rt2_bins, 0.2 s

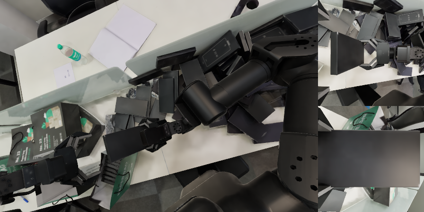R 281 56 292, 29 79 -53, 94 -35 0, 89. L 317 155 449, -17 -47 -87, -94 34 0, 107. Camera 230 -123 877, 18 9 -98, -61 -77 -18

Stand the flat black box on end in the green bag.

0 128 128 128 128 128 128 56 127 124 122 130 127 128 0
